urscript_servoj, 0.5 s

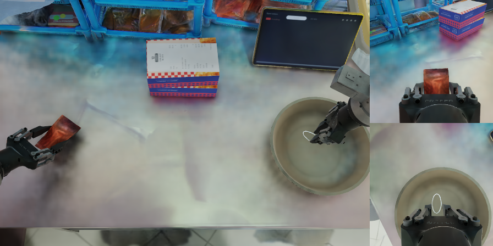R joints -107 -59 30 105 87 -15 -32, 409 -317 104, 3 16 -99, 88 -48 -5, 24. L joints 103 -31 -45 -109 -39 22 29, 434 299 44, 62 -49 -61, -63 -77 -1, 56. Camera 157 -1 872, 35 -2 -94, -1 -100 2
servoj([-1.8750, -1.0320, 0.5206, 1.8241, 1.5185, -0.2656, -0.5535]) # right
rq_move(195) # right
servoj([1.7996, -0.5471, -0.7850, -1.9104, -0.6744, 0.3882, 0.5052]) # left
rq_move(115) # left

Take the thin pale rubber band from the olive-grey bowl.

servoj([-1.8391, -0.9310, 0.4988, 1.8424, 1.4667, -0.1304, -0.5971]) # right
rq_move(198) # right
servoj([1.6952, -0.6640, -0.5957, -2.0977, -0.6966, 0.5602, 0.1800]) # left
rq_move(144) # left
